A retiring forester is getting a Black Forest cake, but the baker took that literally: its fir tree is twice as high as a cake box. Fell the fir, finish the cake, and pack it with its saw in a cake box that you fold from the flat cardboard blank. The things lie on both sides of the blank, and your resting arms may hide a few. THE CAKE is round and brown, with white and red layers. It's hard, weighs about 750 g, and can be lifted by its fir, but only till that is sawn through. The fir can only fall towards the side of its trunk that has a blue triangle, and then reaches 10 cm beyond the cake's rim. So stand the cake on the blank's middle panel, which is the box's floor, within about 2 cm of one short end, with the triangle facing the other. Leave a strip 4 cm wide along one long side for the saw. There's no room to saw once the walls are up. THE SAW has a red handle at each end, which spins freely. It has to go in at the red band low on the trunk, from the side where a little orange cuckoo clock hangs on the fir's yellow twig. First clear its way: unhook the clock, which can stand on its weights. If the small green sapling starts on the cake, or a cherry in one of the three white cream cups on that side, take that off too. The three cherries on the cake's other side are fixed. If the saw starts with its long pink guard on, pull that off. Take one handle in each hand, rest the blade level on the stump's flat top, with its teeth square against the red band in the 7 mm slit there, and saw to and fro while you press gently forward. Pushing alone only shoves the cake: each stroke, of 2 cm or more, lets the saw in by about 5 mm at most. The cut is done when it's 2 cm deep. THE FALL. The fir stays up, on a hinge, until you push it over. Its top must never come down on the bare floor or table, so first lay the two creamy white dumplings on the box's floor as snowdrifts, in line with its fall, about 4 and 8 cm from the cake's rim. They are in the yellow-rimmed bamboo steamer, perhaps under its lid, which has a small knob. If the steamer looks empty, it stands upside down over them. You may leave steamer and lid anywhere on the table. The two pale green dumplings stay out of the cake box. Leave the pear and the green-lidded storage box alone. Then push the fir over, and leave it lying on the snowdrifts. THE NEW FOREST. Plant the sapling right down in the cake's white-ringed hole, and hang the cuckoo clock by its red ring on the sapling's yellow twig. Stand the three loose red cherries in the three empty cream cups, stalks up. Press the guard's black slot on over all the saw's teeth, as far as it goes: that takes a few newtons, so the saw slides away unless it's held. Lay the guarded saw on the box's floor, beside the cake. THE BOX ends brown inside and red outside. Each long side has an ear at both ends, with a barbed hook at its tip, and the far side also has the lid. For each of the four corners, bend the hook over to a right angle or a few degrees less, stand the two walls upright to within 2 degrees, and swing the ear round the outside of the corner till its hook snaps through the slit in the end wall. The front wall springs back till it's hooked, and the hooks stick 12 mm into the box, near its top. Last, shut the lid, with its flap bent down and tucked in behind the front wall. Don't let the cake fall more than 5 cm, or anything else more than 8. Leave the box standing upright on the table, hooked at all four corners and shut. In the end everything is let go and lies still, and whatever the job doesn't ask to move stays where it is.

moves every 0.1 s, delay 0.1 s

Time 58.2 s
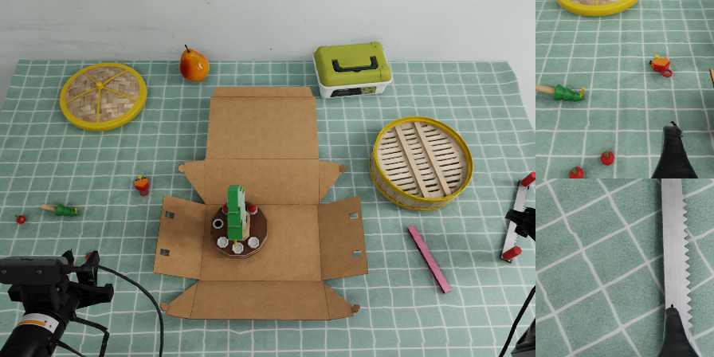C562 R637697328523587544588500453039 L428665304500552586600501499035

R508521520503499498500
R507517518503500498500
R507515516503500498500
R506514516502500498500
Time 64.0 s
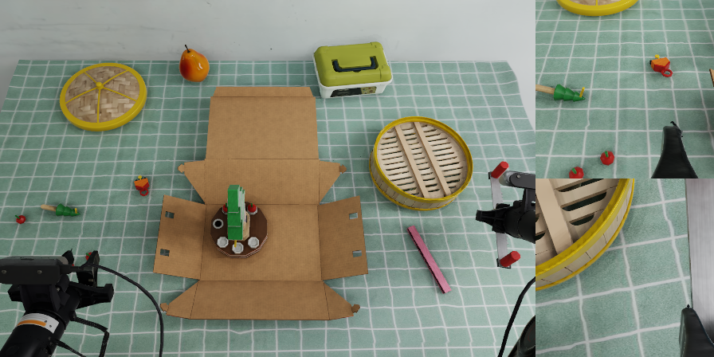C562 R620695333510586550599497484022 L428665304500552586600501499035

R457500486498484501490
R459500487498485501490
R458501486498484501490
R457501486499484501490
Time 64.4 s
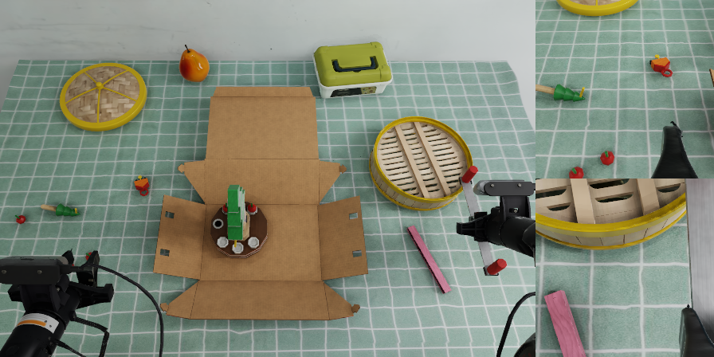C562 R607693329502587550600496502022 L428665304500552586600501499035

R459501486499485501490
R458501486499485502490
R457501486498484502490
R458502486498484502490
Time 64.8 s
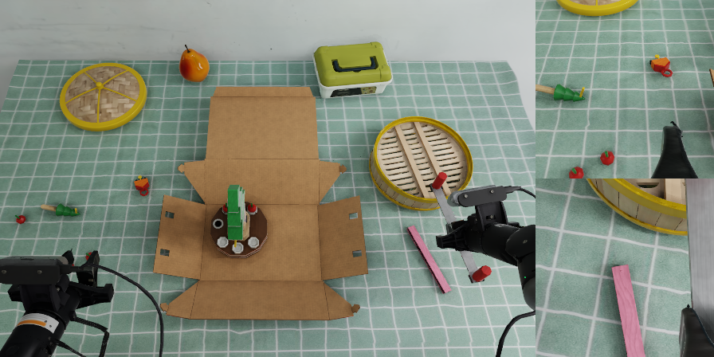C562 R594692325493587550598496520022 L428665304500552586600501499035

R458502486498484502490
R457502485498484502490
R460502485498485502490
R460503485498484502490
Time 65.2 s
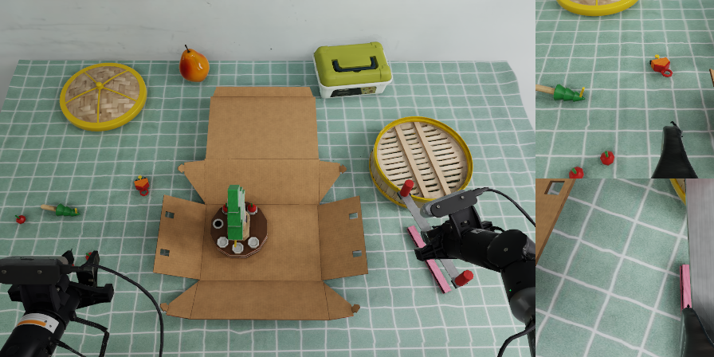C562 R580691322484587547593497537022 L428665304500552586600501499035

R459503484498483502490
R463503485498485502490
R462503485498484502490
R459503484497483503490
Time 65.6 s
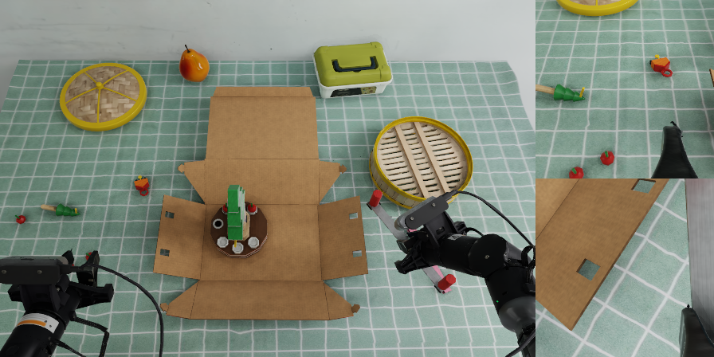C562 R568690318475587543584498554022 L428665304500552586600501499035

R465503486497485502490
R464503485497485502490
R461503485498483502490
R468503488498486502490
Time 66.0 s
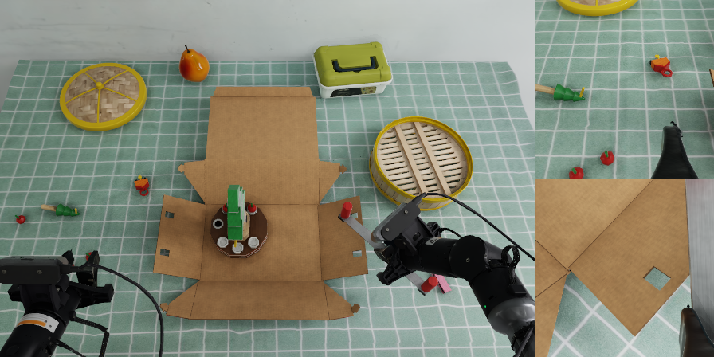C562 R556690314467587536573499569022 L428665304500552586600501499035

R468503489498485502490
R465504489497484501490
R461505489497482501490
R460506489497481501490
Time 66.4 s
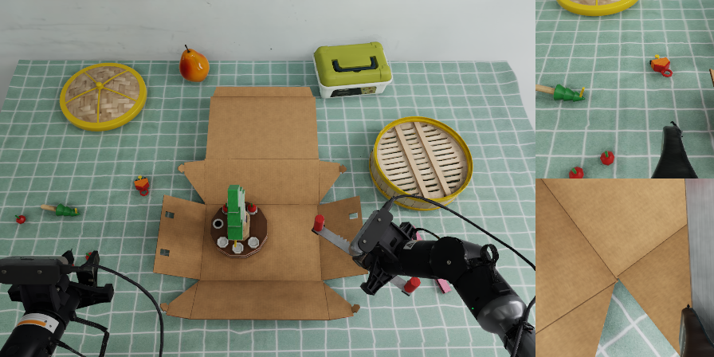C562 R545690311460587529559500581022 L428665304500552586600501499035

R459508490498480500490
R456509491498479500490
R468508495498485501490
R468510497499486501490
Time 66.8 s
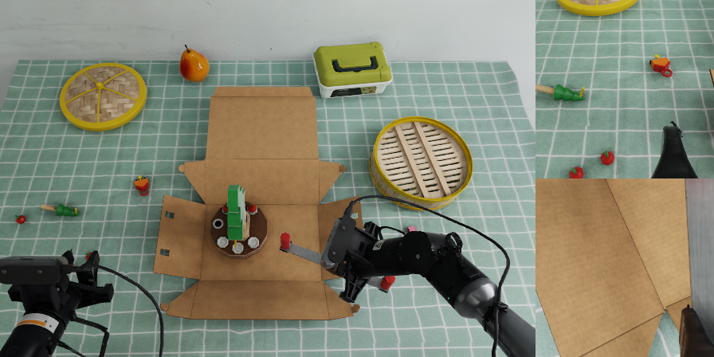C562 R532691307455588518538501592022 L428665304500552586600501499035

R464513499500485501490
R467512499500487501490
R466514501500487502490
R464517503501487502490
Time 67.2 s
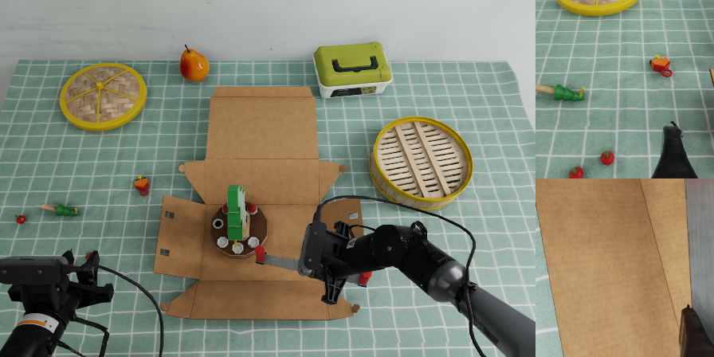C562 R522694306452587510522502597022 L428665304500552586600501499035

R463519504501487502490
R466520506501490502490
R471519506501493502490
R476517506500495502490
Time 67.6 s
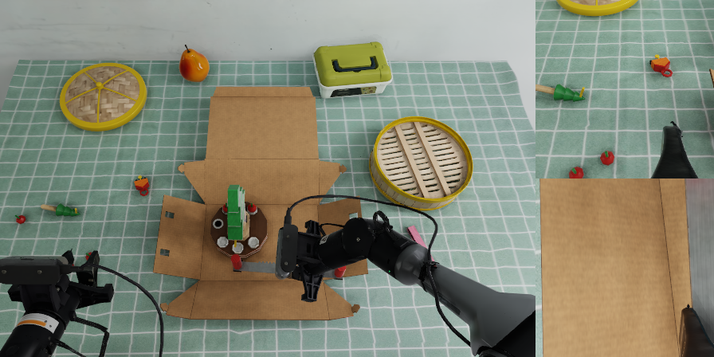C562 R511700308450586504508501600022 L428665304500552586600501499035

R481515506500496502490
R484513505500497502490
R489510503
R491509503
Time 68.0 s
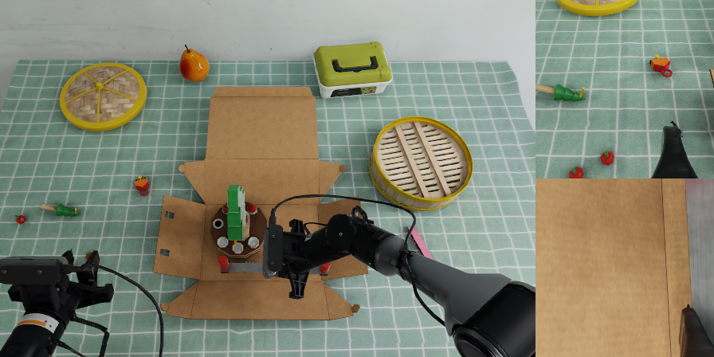C562 R505703309448585502503500600022 L428665304500552586600501499035

R492509503499499500490
R492510504
R492510503499499501490
R492510503
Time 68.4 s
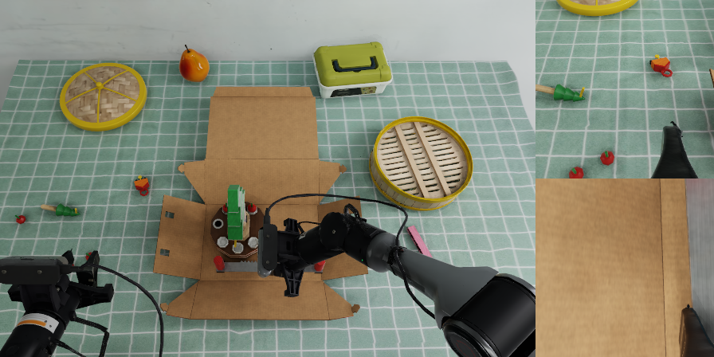C562 R503705310448585501501500600022 L428665304500552586600501499035

R493509502
R495507502
R497506501
R498505501
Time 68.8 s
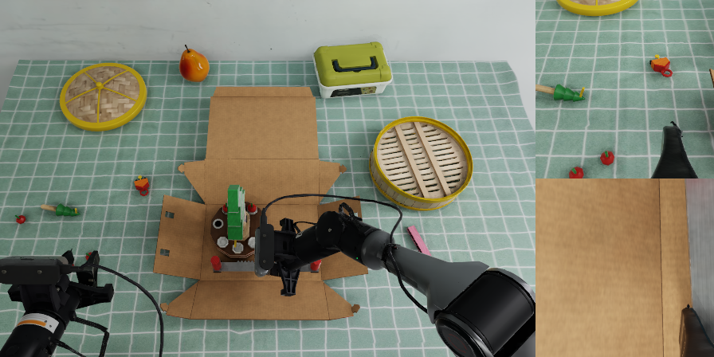C562 R502706311447585500501500600022 L428665304500552586600501499035

R498505501
R499505500
R499504500
R499502500
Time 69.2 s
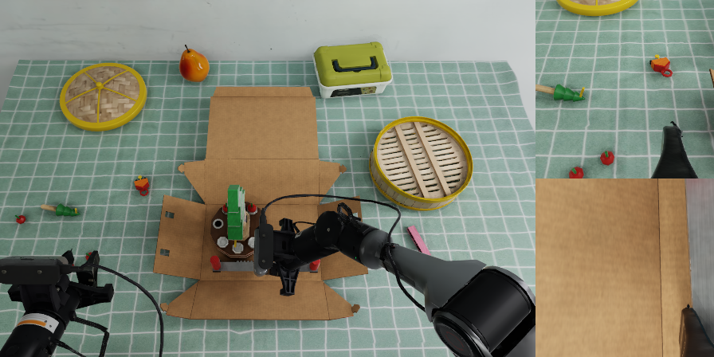C562 R501707311447585500501500600022 L428665304500552586600501499035

hold
hold
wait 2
R500505500
R500509501500501499490
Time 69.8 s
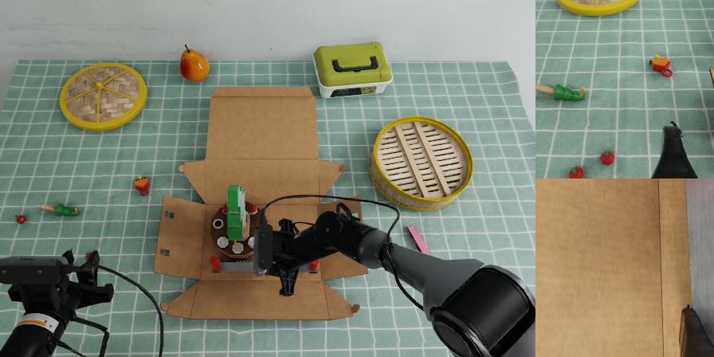C562 R501708311447585500501500600022 L428665304500552586600501499035

R500511501
R501509499
R502509498500500498490
R502509498
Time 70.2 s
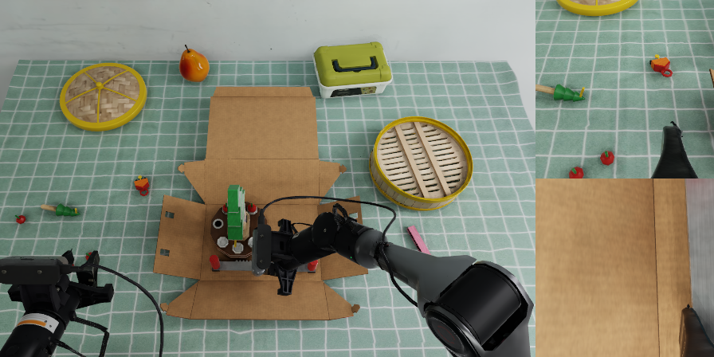C562 R500710312447585501502500600022 L428665304500552586600501499035

R502511498499500498490
R502511498
R502508498
R502505497
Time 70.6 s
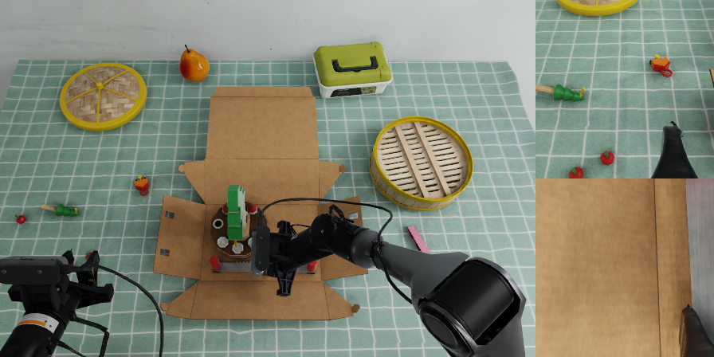C562 R500712312448586501502500600022 L428665304500552586600501499035

R502503497
R503503497
R503503497
R503503497
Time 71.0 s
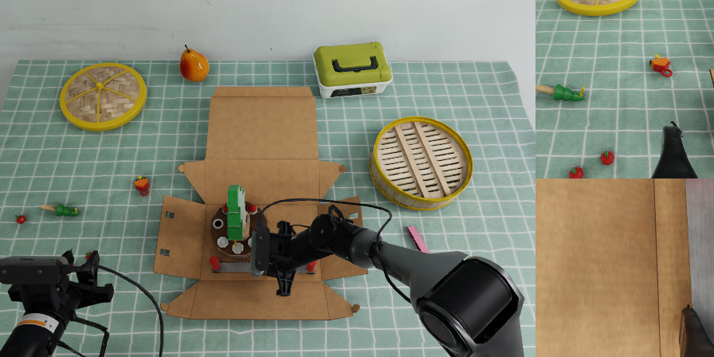C562 R500713312448586501502500600022 L428665304500552586600501499035

R502502498
R502501498
R502501498
R501501498
R502501499
R501501499
R501501499
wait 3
R501501499500500499514
R501501499500500499511
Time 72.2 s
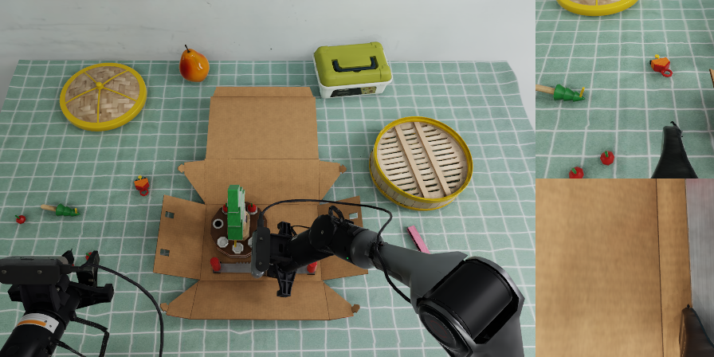C562 R501713312448586501502500600023 L428665304500552586600501499035

R500500500500500499508
R499498502
R499499502
R499499502
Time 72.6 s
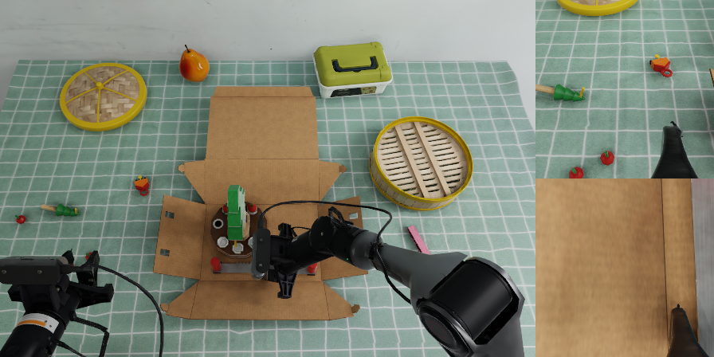C562 R501714311449586501502500600032 L428665304500552586600501499035

R503493502
R507488503
R512478502
R516469501
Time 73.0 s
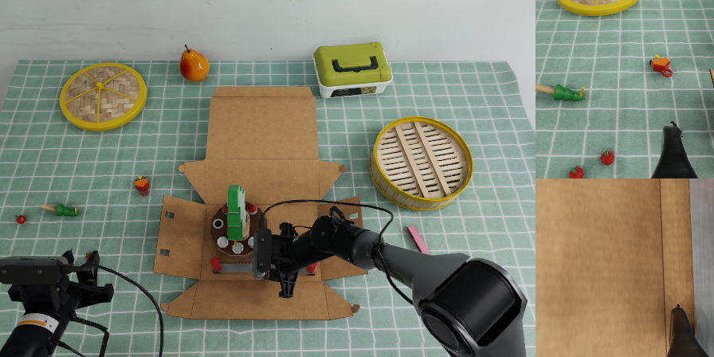C562 R502712312450587501502500600032 L428665304500552586600501499035

R515470499
R512475499
R506484499
R502490500
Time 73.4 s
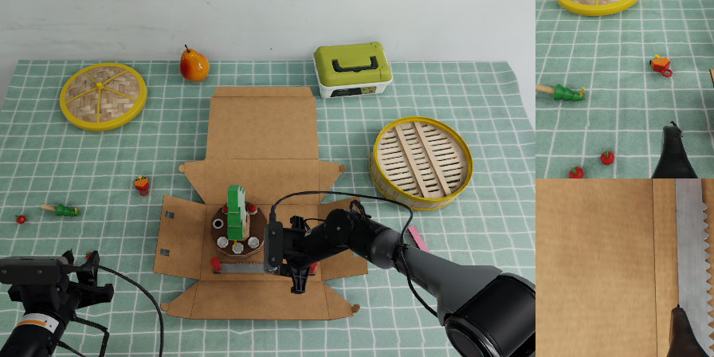C562 R507705312450587501502500600032 L428665304500552586600501499035

R499493500
R499493501
R499493501
R499493501
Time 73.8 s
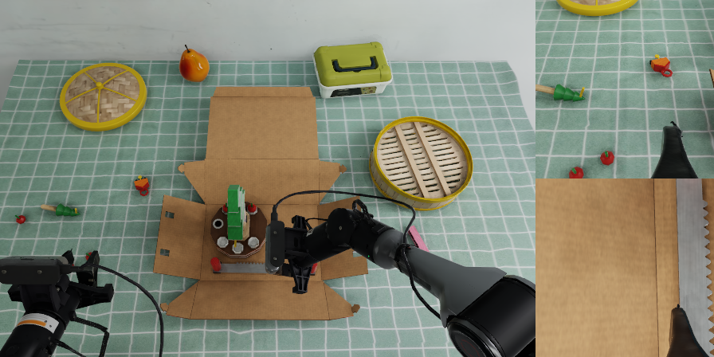C562 R508704311450587501502500600032 L428665304500552586600501499035

R498494501
R498496501
R499498501
hold
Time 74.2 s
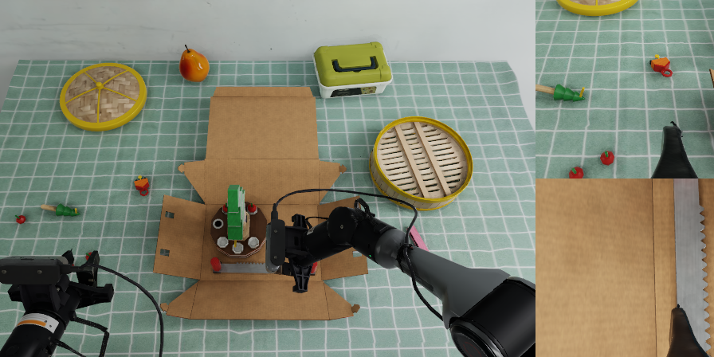C562 R508703312450586501502500600032 L428665304500552586600501499035

hold
R503498500500502500500 L507504501497505501500
R506497500500504500500 L515509502495510502500
R511496499499507499500 L523514503493515503500
R516497497499509498500 L528517504492518504500
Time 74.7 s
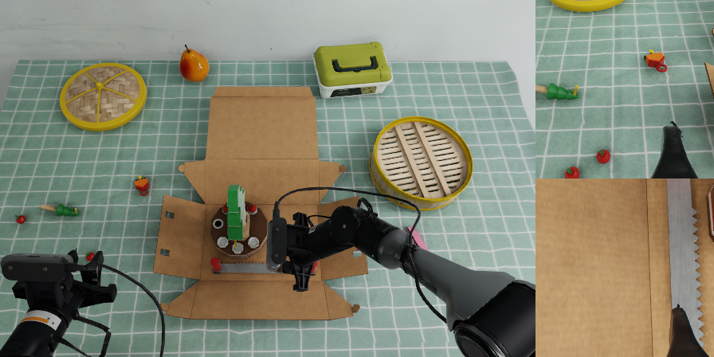C562 R508701312449586502504500600032 L430667305504555584600503493035

R521497497499511498500 L531519504491520505500
R523497498499512498500 L532520503491521505500
R524498498499512498500 L533520504491522505500
R524498499500513498500 L533519504492522505500
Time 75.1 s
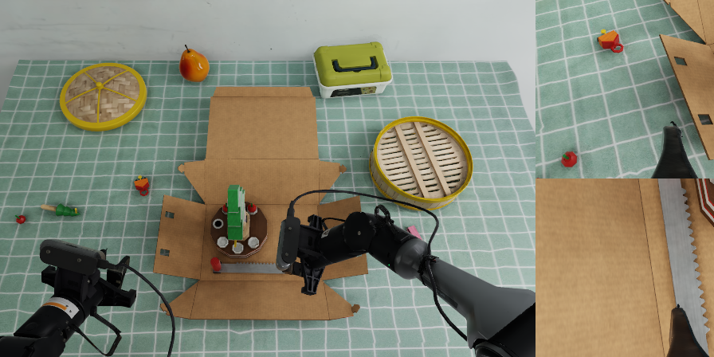C562 R514699311450587506515502599032 L439674306519564574596506471035

R523498499500513498500 L534518504492522505500
R523498499501513498500 L534516504492522505500
R523498499501513498505 L534515505493522504500
R523499499501513498505 L535514505493522504500
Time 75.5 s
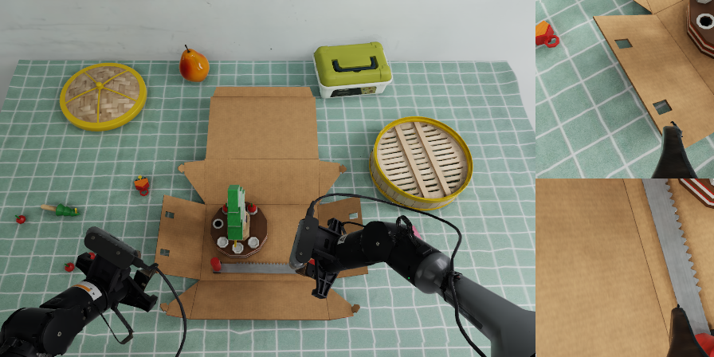C562 R521697309453587512529502596033 L450682306531574559585506448035

R522499499501513499500 L535515505493523504500
R520500499501512499500 L534514505494521504500
R514501500501508499500 L524508504497515503500
R512502500501506499500 L521507503497513502500
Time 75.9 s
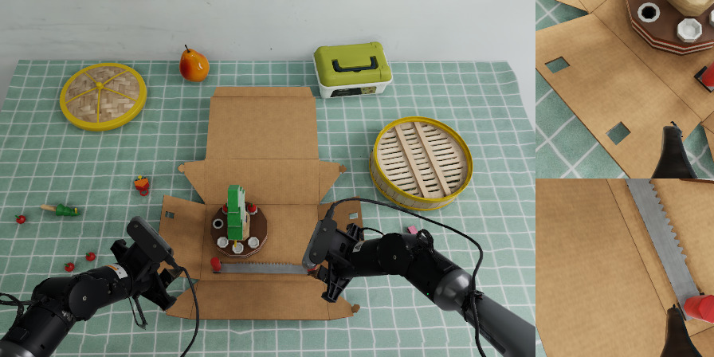C562 R527695308455587518541502591037 L460688307539582543569504428035

R510502501501505499500 L519507503497512502500
R510502501501505499500 L520506503497512502500
R508502501501505499500 L518505501497511502500
R506503501501504499500 L513502500498508501500
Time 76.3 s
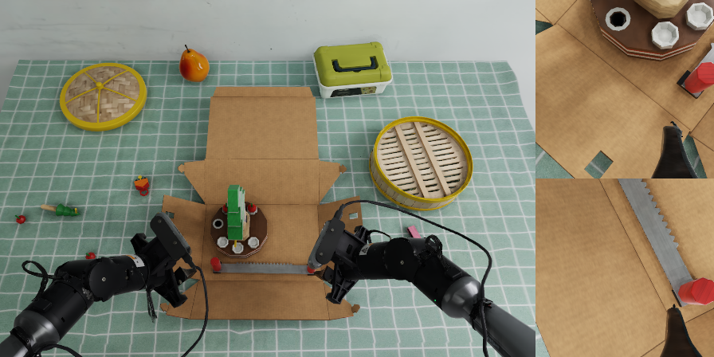C562 R530695308456588521546502589037 L466692308541585534560503420035

R506503501501503499500 L511502499498507500500
R506503501 L510502498498506500500
R505503502501502499500 L511502498497507500500
R505503501501503499500 L511502498497507501500
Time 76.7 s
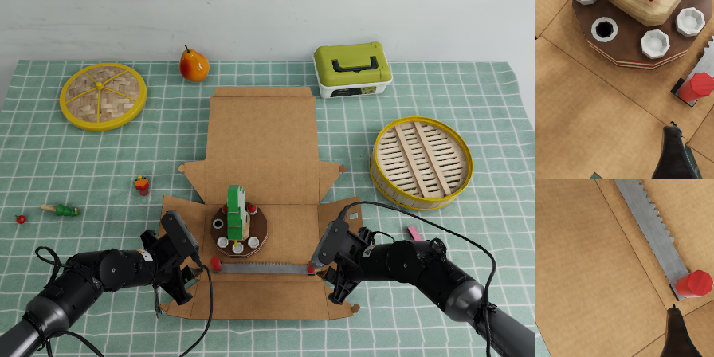C562 R531694308457588522548502588037 L468694309542586530555502417035

R505503501501503499500 L512502497497507501500
R505503501 L510502497498506500500
R504503502 L507500497498505500500
R503503502 L505499497499504500500
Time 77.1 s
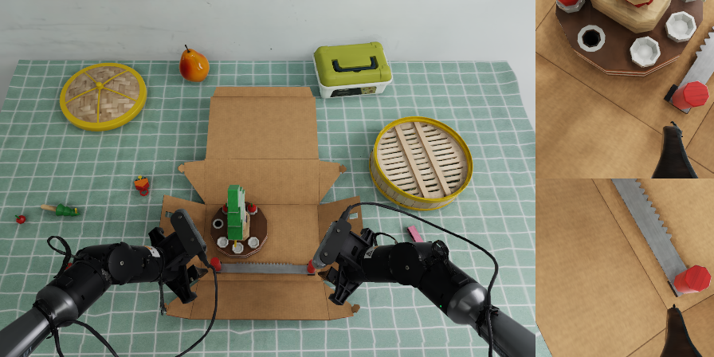C562 R532694307457588523550502587037 L470695309542587526551501414035

R503503502 L504498497
R503503502 L504498496
R503503502 L504498496
R502502501 L504498497
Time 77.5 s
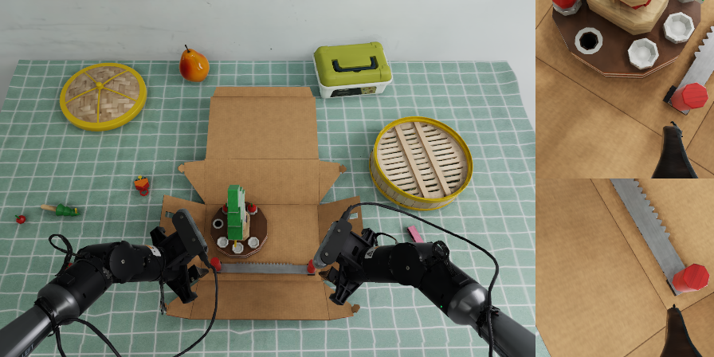C562 R532695307458588523550502586037 L471695309543587525550501413035

R501501501 L503498498
L502499498
hold
hold
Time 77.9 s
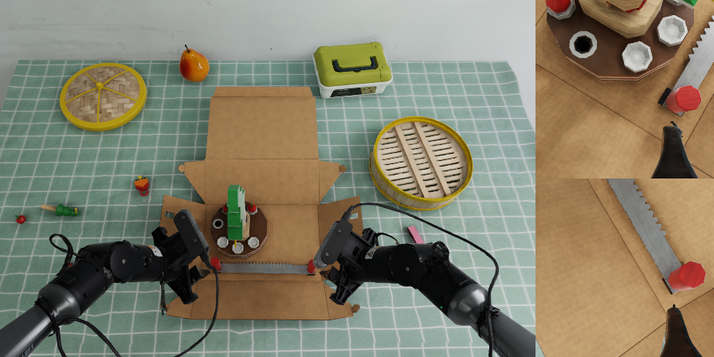C562 R532695308458588524551501586037 L472695309543587524549500413035

hold
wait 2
R495508501 L503507503
R490515503 L506515506
R487522505 L508520508500501500500
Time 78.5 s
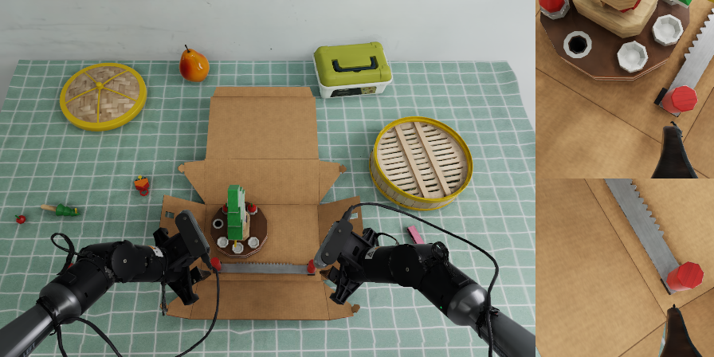C562 R532696308459588525551500586037 L472696308544587523548499412035

R487523505 L508522509
R488521504 L506520508
R490517504 L504518506
R492514503 L503514505
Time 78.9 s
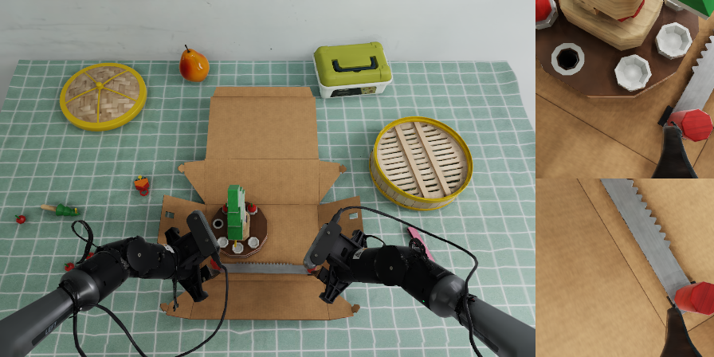C562 R529702310459588525552500586037 L476702311545587522547498412035

R493512502499500501500 L502512503
R494511501 L501511503
R494511500 L501511503
R494511500 L501511503
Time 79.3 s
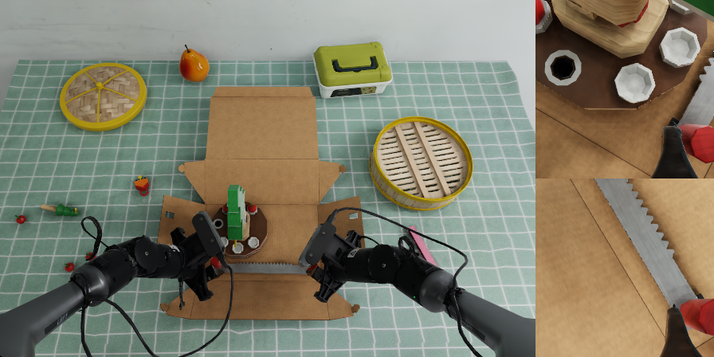C562 R527705311458587525552500585037 L478705312545587522547498412035

R494511500 L500511502
R496509500 L499508501
R497506499 L498506501
R498504499 L497504500
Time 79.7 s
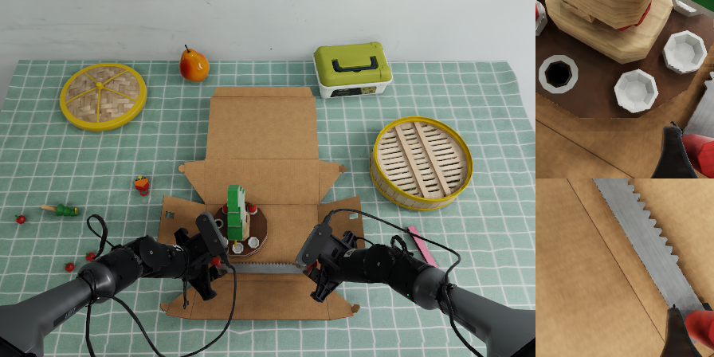C562 R526707312458587526552500585037 L479707313545587522547498411035

R499504498 L497504500
R499504498 L497504500
R499504498 L497504500
R499503499 L497503500
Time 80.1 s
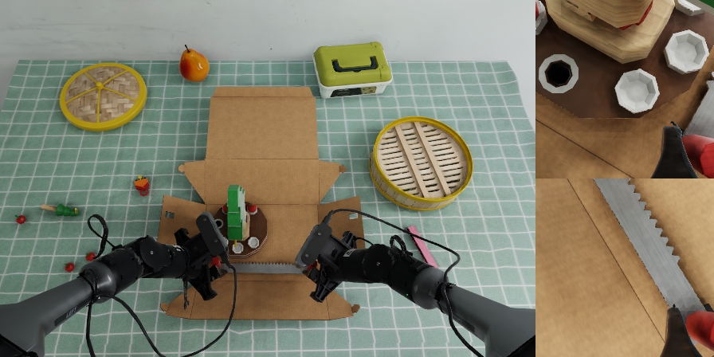C562 R526708312458587525552500585037 L478708313545587522547499412035

R499502499 L498501500
hold
hold
hold
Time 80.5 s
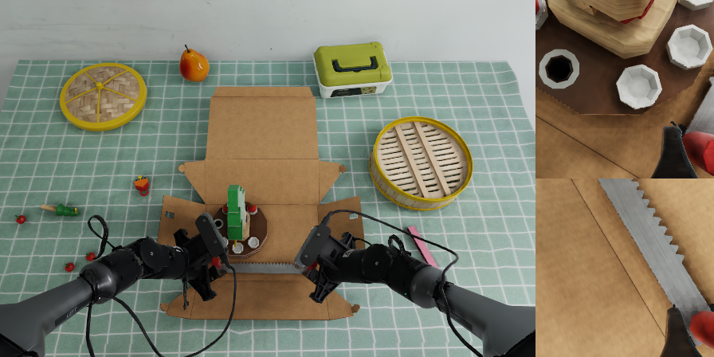C562 R525708311458587524552501586037 L478708313544587523547499412035

hold
R500500500500501500464 L500500500500500500465
R500500500500501500464 L500500500500500500465
R500500500500501500479 L500500500500500500480
R500500500500500500484 L500500500500500500483
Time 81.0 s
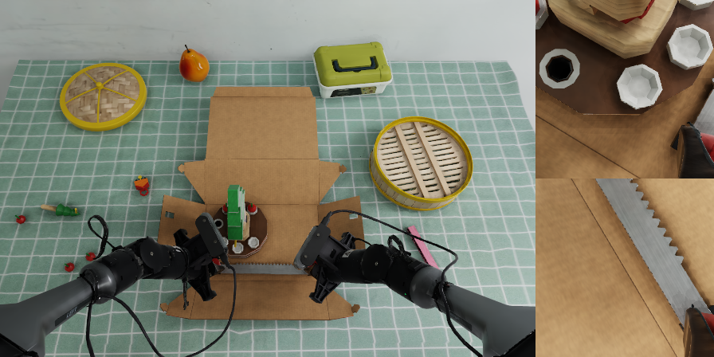C562 R525708311458587525552501586018 L478708313544587523547499412017

R501500500500500500484 L500500500500500500483
R501500500500500500484 L500500500500500500483
R501491500 L500492500
R501483500 L500483500
R500474500 L500474500
R500468501 L499469500
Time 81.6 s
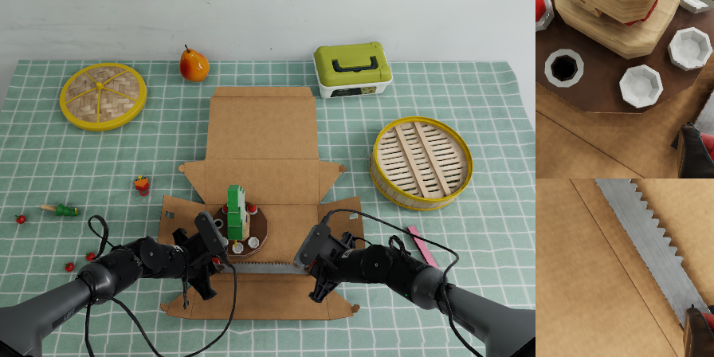C562 R525706311458587525552501585018 L478706313544587523548499412017

R497473503 L496473503
R494478504 L493480505
R487486510 L487486510
R481489514 L480491514
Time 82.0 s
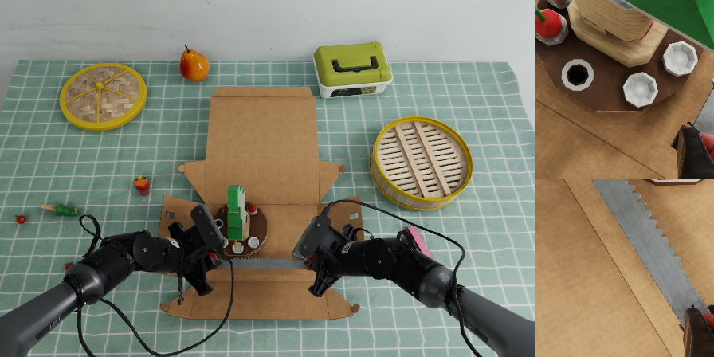C562 R524699312458588524553502585018 L477699313544587522548499412017

R485493513 L485494511
R486495512 L485496510
R486496512 L486497510
R485496512 L485497511
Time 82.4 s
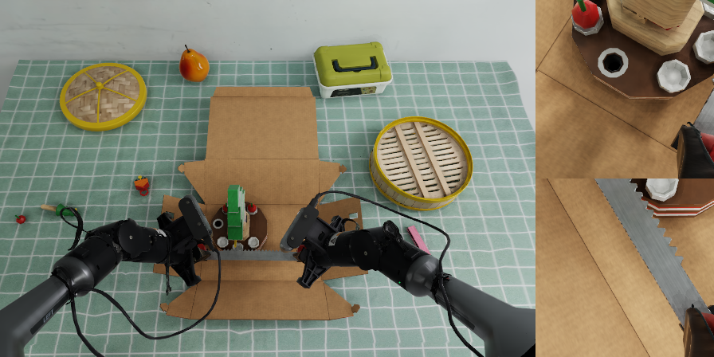C562 R519698316458587524552501586018 L471698317543587523548499412017

R487496511 L487497510
R490496508 L491498508
R492496507 L493498507
R493497506 L493498507
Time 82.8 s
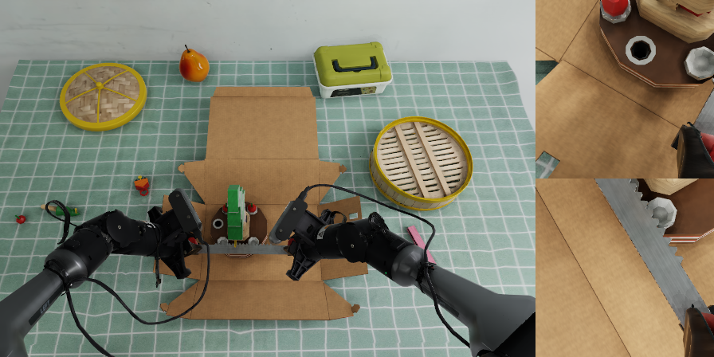C562 R514698319458587524552501586018 L467698320543587523548500412017

R493496506 L493497507
R493496506 L493497507
R493496507 L493497507
R495497505 L496498505
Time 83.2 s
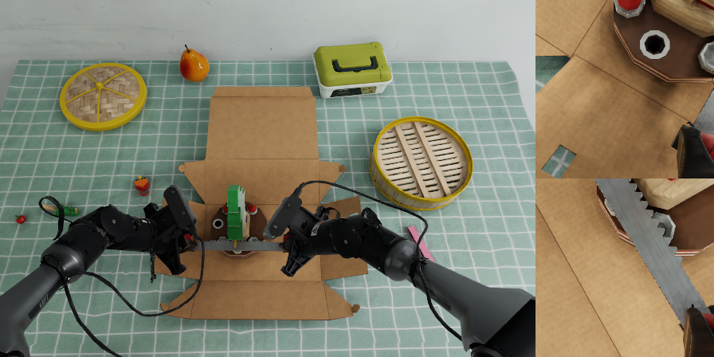C562 R512698321458588524552501585018 L465698322543587523548500412017

R498497503 L498498503
R499497501 L500498502
R500496501 L500497502
R500496501 L500497502
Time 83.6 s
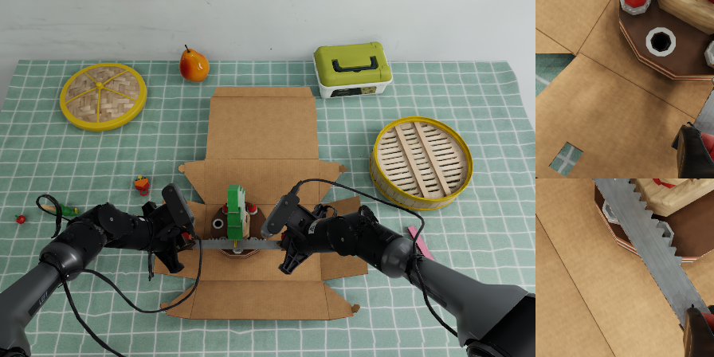C562 R511698321458588524552501585018 L464698322543587523548499412017

R500496501 L500497502
R499497501 L500498502
R500498501
hold
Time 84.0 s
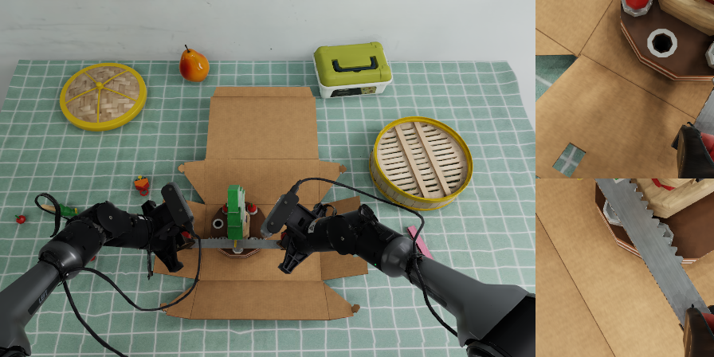C562 R511697322458588524552501586018 L464697323544587523547499412017

hold
hold
R498499502 L498499501
R496499503 L496499503
R493499505 L494499505
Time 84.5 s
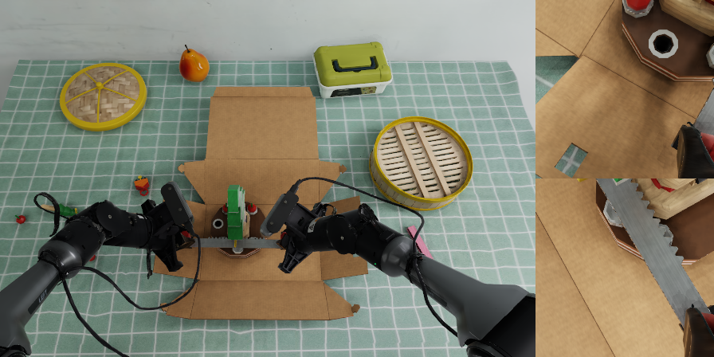C562 R511697322458588524551501586018 L464697323544587523547499412017

R492500506 L492500505
R493501505 L493500504
R494501504 L494500504500500501490
R501501504 L501501503
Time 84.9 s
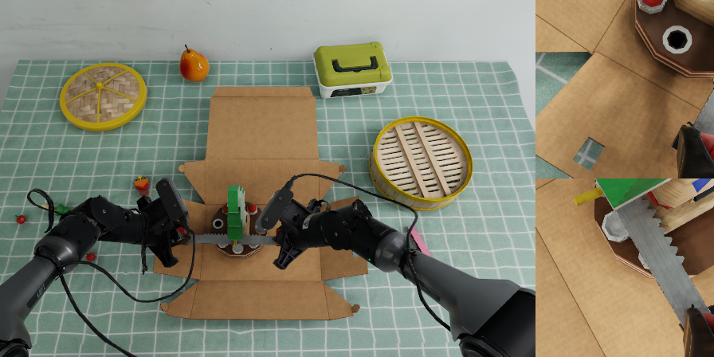C562 R509697324458588524551501586018 L461697325544587523547500412017

R507501504 L508501502
R514501504 L514501501
R519502504 L519500502
R518501503 L518500504
